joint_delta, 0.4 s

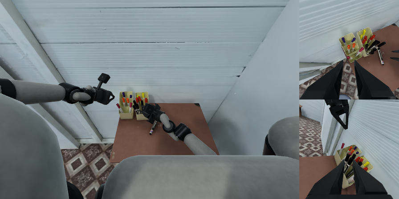R joints 12 23 -34 -114 -25 -4 -21, 470 106 179, 55 82 -15, 77 -44 46, 23. L joints -71 65 -94 -92 80 4 -5, 518 278 227, 64 -31 -71, -43 -90 0, 29. Torso joints 709. Base. Camera 63 58 671, 70 0 -72, 0 -100 0

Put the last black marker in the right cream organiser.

R438581500472495510397501 L500500500500500500500501 B500500500
